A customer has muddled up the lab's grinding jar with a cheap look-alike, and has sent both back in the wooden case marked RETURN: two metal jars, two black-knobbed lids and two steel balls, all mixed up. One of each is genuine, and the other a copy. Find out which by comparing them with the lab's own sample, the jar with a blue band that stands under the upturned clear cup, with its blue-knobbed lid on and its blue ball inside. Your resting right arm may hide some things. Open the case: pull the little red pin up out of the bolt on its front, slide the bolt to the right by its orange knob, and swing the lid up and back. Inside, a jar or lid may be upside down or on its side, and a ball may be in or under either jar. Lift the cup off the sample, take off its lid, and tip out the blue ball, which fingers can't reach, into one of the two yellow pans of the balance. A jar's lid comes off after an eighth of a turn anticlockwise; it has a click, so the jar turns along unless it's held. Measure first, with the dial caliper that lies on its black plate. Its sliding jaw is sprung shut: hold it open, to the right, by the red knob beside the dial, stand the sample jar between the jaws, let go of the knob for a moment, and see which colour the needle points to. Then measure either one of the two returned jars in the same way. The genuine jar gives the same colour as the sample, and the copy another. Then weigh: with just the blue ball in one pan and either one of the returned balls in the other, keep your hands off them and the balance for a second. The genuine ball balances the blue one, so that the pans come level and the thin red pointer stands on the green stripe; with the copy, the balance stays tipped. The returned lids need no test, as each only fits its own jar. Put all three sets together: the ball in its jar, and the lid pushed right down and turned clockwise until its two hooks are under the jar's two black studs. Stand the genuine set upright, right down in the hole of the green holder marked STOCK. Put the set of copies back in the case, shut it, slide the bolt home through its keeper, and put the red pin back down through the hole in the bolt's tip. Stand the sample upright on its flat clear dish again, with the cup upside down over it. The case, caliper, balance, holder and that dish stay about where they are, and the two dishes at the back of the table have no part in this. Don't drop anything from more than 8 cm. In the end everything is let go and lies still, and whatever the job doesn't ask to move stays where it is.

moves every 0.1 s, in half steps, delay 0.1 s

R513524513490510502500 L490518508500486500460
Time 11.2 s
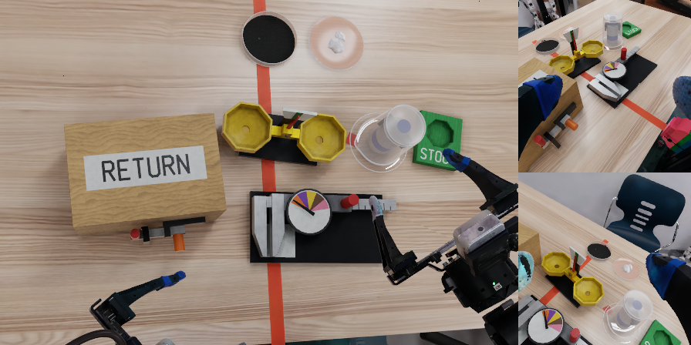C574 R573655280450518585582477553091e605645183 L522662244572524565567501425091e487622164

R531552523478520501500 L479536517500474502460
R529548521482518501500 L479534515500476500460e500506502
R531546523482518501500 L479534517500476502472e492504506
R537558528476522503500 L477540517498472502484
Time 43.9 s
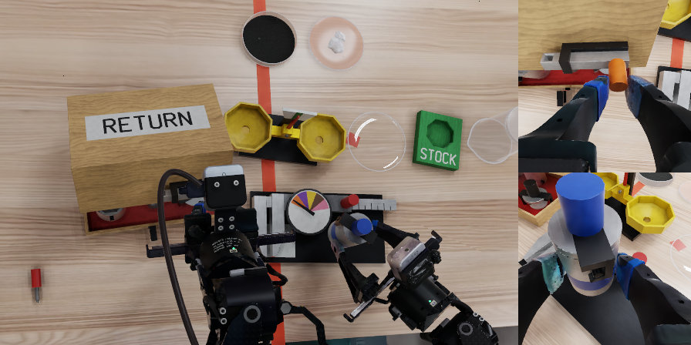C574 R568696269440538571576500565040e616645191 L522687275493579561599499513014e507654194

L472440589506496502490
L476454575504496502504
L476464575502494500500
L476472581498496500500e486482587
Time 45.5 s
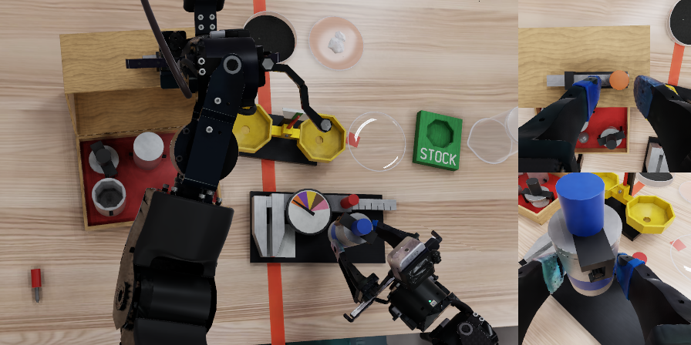C574 R568696269440538571576500565040e616645191 L515676319494589545599500513029e507642245

L490498504
L490498504
L492498504
L494482496
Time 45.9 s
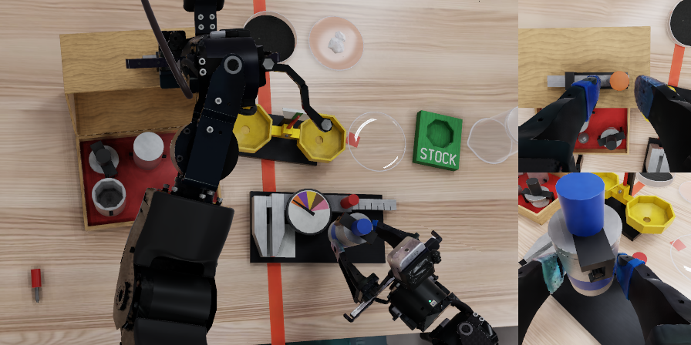C574 R568696269440538571576500565040e616645191 L515676319494589545599500513029e507642244

L496468490
L501466470
L504476450e465518470
L493502438504508500540e452528448
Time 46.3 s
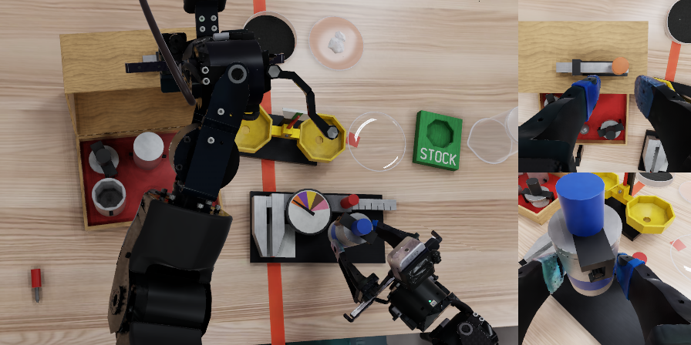C574 R568696269440538571576500565040e616645191 L515671315493589545599500515029e505643242

L479518437508516500540
L473526437508516500540
L473522439510516500529
L473522439510518500516
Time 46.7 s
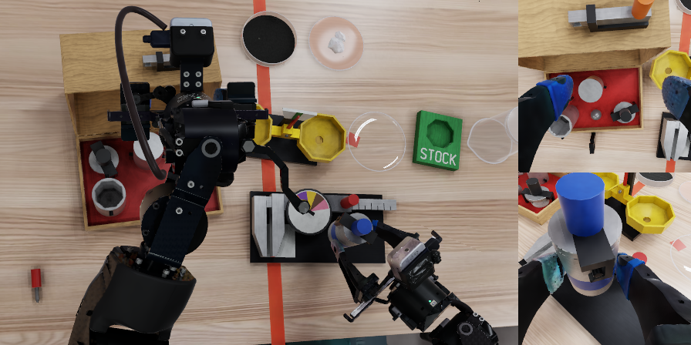C574 R568696269440538571576500565040e616645191 L511674303497587550600500506079e496648230

L473522441508516500506e450502424
L484514463504508500500e460494452
L485510471504508500500
L489508471504508498500
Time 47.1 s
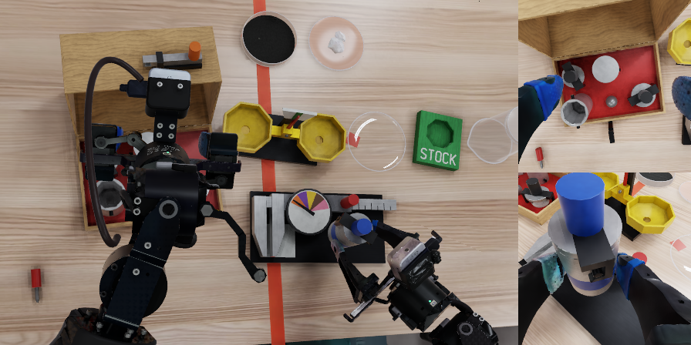C574 R568696269440538571576500565040e616645191 L506678293500585553600501498090e488649217

L486512467502508500500
L491506476504508500500
L493506480
L493504484502504500500
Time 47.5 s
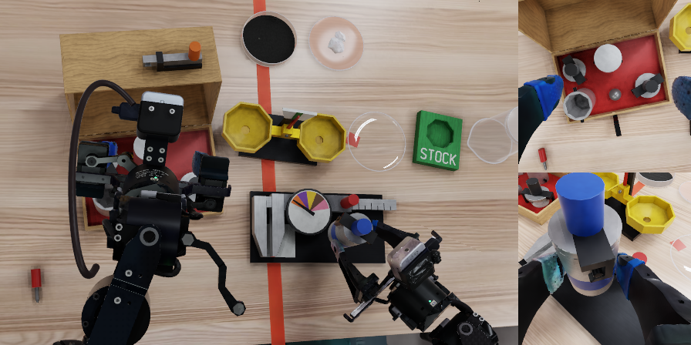C574 R568696269440538571576500565040e616645191 L505680288504583556600500492090e485648210

L495504486
L495504486502504500500
L497504486502506500500
L495502488
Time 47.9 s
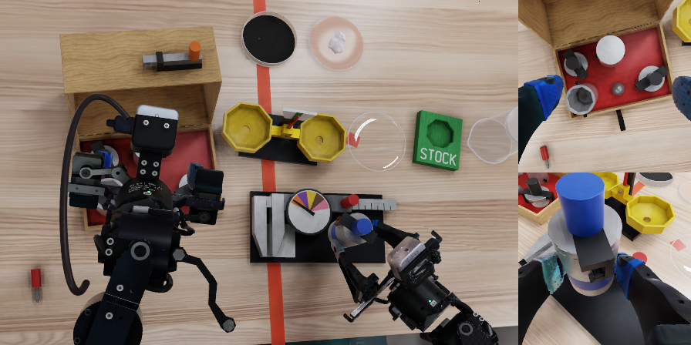C574 R568696269440538571576500565040e616645191 L504681286505582556600500490090e484648206

L496500494
hold
hold
hold
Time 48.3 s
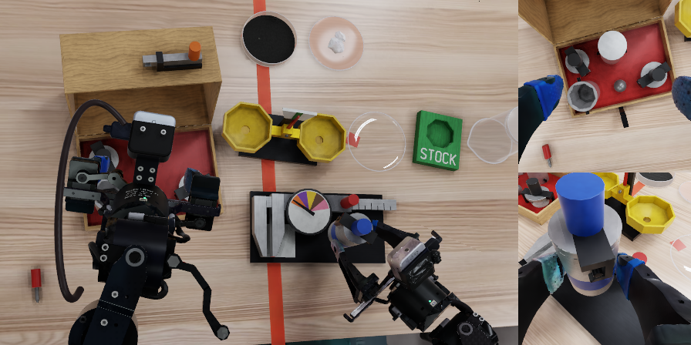C574 R568696269440538571576500565040e616645191 L503682285506582556599500489090e483647204

R480494499500486500490 L521490487506516496460
R462490498500470498490 L541482474512530493460
R454484502502462498490 L550482466512534493460
R458482504502464498490 L548482466512532493478
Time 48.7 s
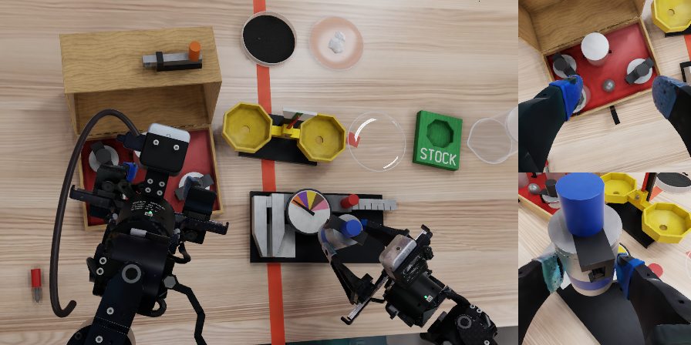C574 R563695268432538562568501574040e616646194 L508679281516579560597498476052e481646200

R458484502502464498490 L548482468512534493491
R458486500502464498490 L548482466512534493500
R460488502502464498490 L548482466512532493500
R460490502502462498490e515498567 L548482466510534492500
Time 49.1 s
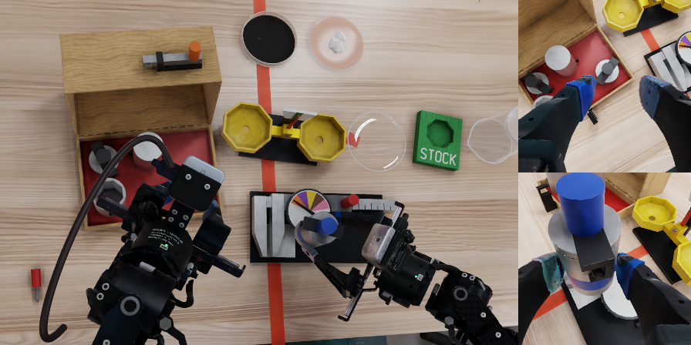C574 R553691268418537543547500588040e618647202 L518676275535571561588496453037e479642194

R460488502502464498490e515496573 L548482466510534492500
R462488500502462496490 L548480468512532493500
R478492503502478498490 L529490479506520496500
R482494507502482498490 L525492483506518498500
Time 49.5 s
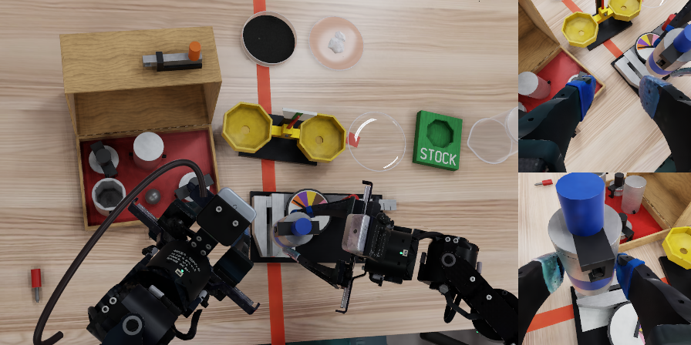C574 R545689267410537522523499597040e619647214 L527672269552564556576496435037e477639191

R474494501500478500490e500492550 L529490479508520496500
R472490503500480500490e501488556 L531490477506520496500
R488494505502488498490 L517496485502512498500
R504502506 L515496489504510498500
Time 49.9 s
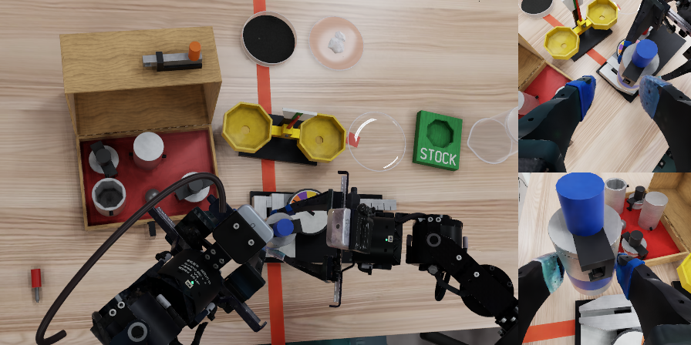C574 R539687266407537509509499600040e618646222 L532670266560560552567497426037e476638191

R508504504 L517496489504512498500
R506504504e513486519 L517496489504512498500
R504502504e517482525 L512496491504510500500
R506504502 L512496491504510500500
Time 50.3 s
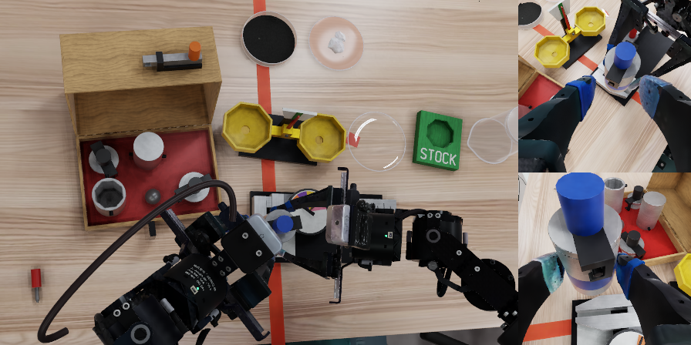C574 R540688266408538508508499600040e619645224 L535669264565558550562498421037e475638191

R504500504 L514494491504510498500
R504500504 L514494491504510498500
Re513482525 L508496494502506500500
Re513482523 L504500498e490492508
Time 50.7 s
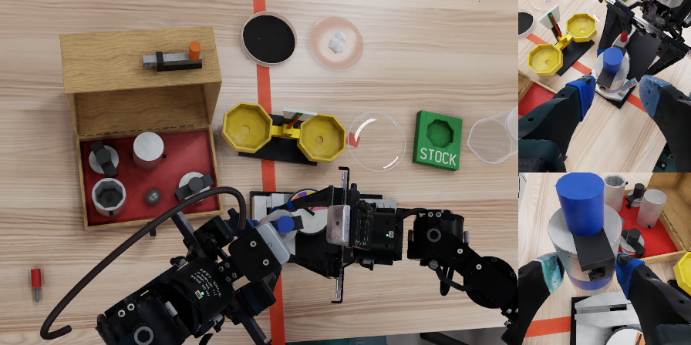C574 R540687267408538509509499600040e620644226 L538668262568556547557499418037e475637191

Le490492508
hold
hold
hold
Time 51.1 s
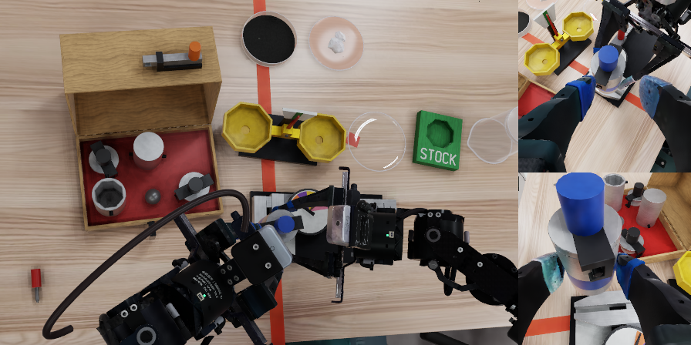C574 R540688267408538508508498600040e621642228 L538668261568557546556499417037e474636192

hold
hold
hold
hold
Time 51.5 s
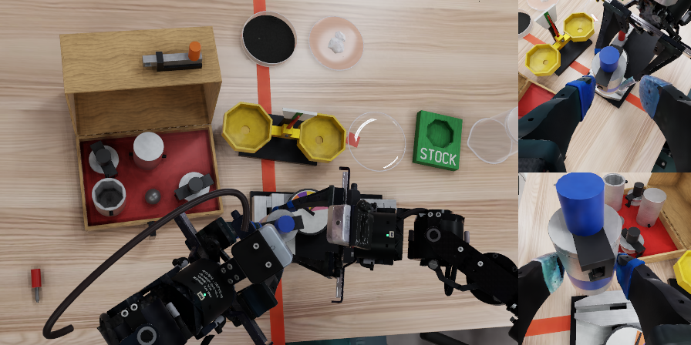C574 R540688267408538508509499600040e621642228 L538668261568557546556500417037e474636192

hold
L509510514
L519520529
L525526531
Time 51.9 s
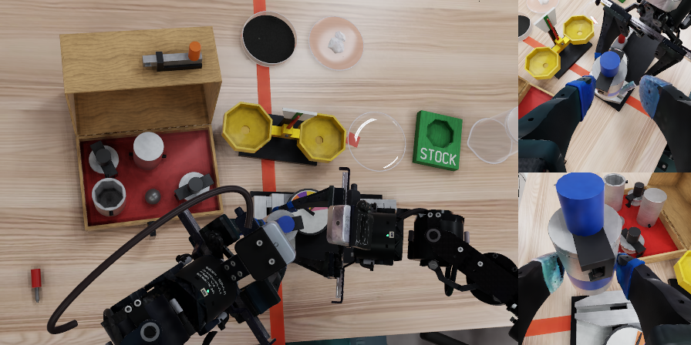C574 R540688267408538508508499600040e621642228 L539668262569556546556500417037e474637193

Re505490514 L529526525
Re505488516 L523520515
L514514509
L506508504
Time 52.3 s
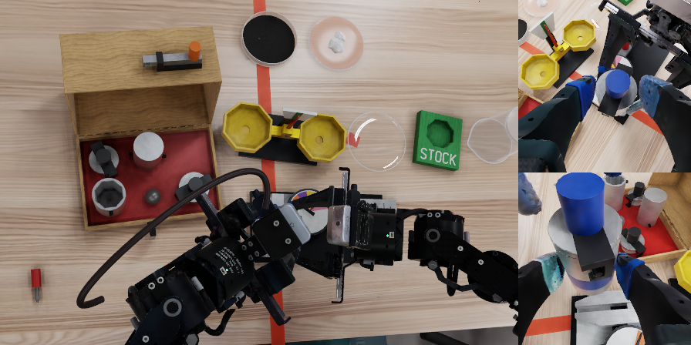C574 R540688267408538508508499600040e622641230 L544673268569556546556500417037e479644198

L502506500
L500504500500500500463e494496504
L500504500500500500463e494496504
L498504500500500502478
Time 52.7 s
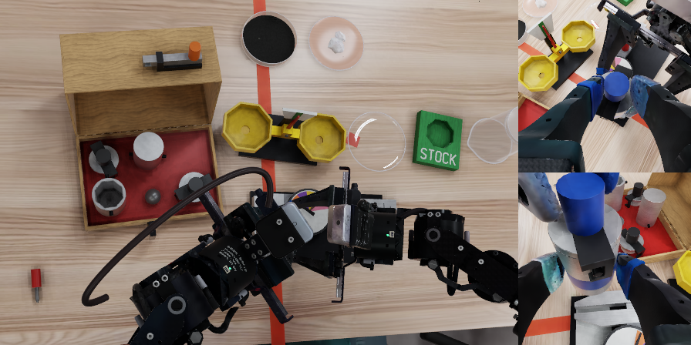C574 R540688267408538508509499600040e622641230 L545673268569556546556500417021e480644199

L498502500498500500482
L500502500500500500482
L500502500500500502482
R500498500500512502490 L498500500500486500490
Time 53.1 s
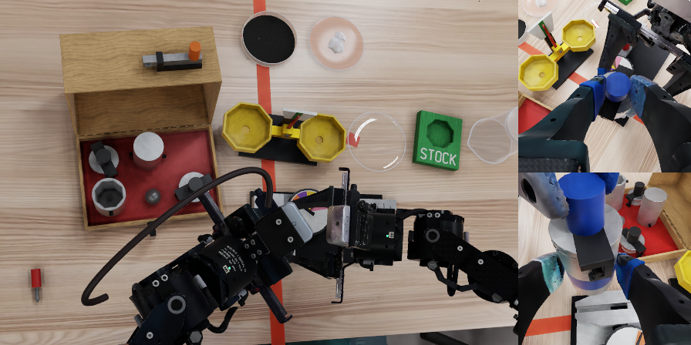C574 R540688267408539508508499600040e622641230 L545673268569556546556500417019e480644198

R500498502500526502490 L498500502500474500490
R500502496498532500490 L498504498498468500490
R500502496498532500490 L500504496498468500490
R500500496498530500490 L498502498498468500490
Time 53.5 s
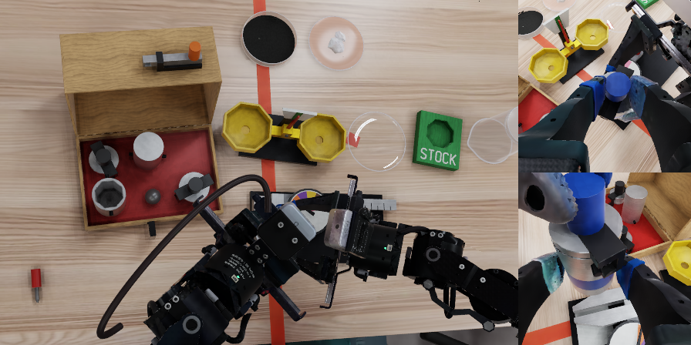C574 R540688268411538525526498596040e623642225 L544673269560555558570500428019e483645195

R500500496498530500490 L498500498498468500490
R500500494498518500490 L500494496498480500490
R498500494 L500488496498494500490
R498498496 L500466500
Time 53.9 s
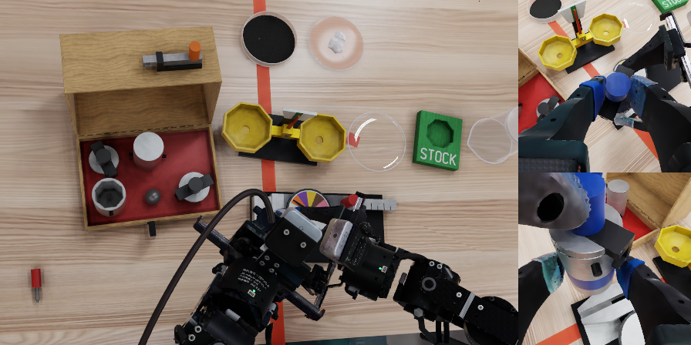C574 R541688268416538539542499591040e624643220 L544673269549557566581499441019e488647190

L500448500
R523508521500510498490 L480444495
R546512542498518496490 L458448494
R560514551498520496490 L446456491
